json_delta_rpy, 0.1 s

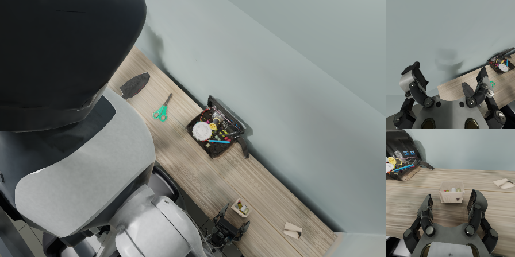R 205 -357 39, 98 12 -13, 12 -99 0, 88. L 353 448 356, 90 -37 -25, -38 -92 -1, 121. Camera 66 -265 994, 24 25 -94, 72 -69 0

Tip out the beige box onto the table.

{"right": {"position": {"x": 1.3, "y": -0.1, "z": -1.0}}}
